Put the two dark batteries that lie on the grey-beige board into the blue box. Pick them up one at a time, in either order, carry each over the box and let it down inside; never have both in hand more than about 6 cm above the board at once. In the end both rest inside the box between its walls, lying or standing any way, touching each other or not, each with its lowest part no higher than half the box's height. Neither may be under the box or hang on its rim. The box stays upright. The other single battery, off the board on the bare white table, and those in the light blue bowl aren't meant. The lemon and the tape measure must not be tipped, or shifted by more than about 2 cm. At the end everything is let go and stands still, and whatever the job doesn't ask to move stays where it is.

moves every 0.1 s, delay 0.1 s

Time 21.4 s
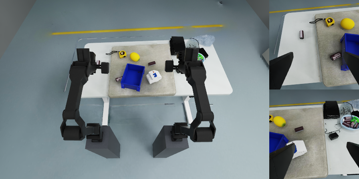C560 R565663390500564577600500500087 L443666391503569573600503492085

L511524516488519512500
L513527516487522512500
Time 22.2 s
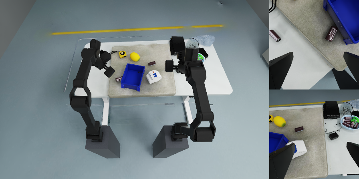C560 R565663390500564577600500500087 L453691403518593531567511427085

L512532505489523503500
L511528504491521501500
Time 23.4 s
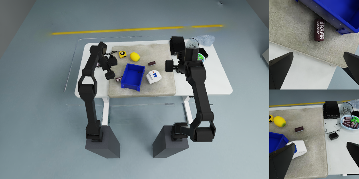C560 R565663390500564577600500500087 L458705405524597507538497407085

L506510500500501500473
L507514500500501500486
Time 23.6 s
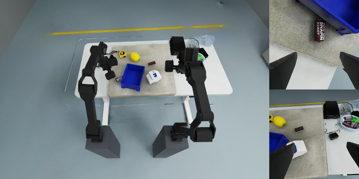C560 R565663390500564577600500500087 L459706405524597507537498407061

L506515499500500500508
L506514499
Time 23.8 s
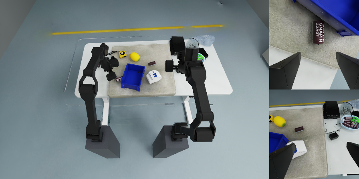C560 R565663390500564577600500500087 L460709405524597507537498407060

L506513500
L506513500499501500500
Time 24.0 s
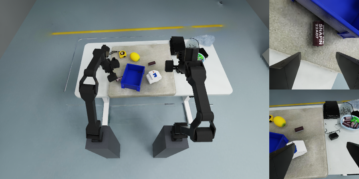C560 R565663390500564577600500500087 L462712405524597507537498407059

L506514500
L506515500
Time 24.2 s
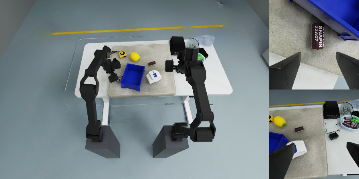C560 R565663390500564577600500500087 L463715405524597507536497407059

L504514500
L504515500
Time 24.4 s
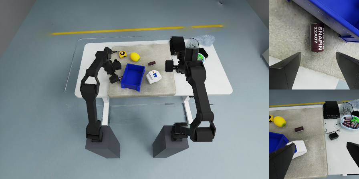C560 R565663390500564577600500500087 L464717405525597507536497407059

L504515500
L503515501
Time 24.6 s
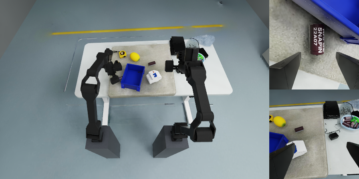C560 R565663390500564577600500500087 L465721405525597507536497407059

L503515501
L504515501
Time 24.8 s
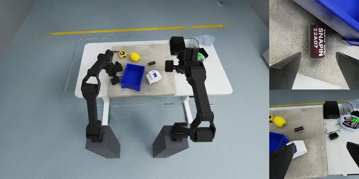C560 R565663390500564577600500500087 L465724405525597507536497407059

L504515501
L503515500
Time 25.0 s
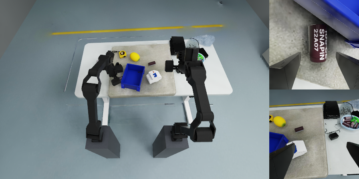C560 R565663390500564577600500500087 L466726405525597507536497407059

L503514500
L503511500
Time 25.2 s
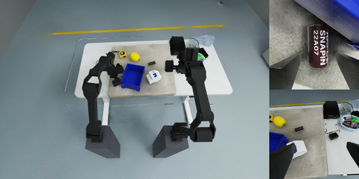C560 R565663390500564577600500500087 L467728405525597507536497407059

L502510500
L502509499499500500460
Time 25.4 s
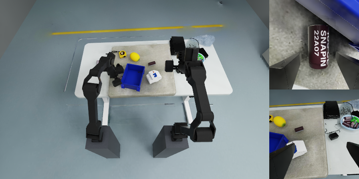C560 R565663390500564577600500500087 L467728406524597508537498407057

L501507499499501500460
L503505501500502500472
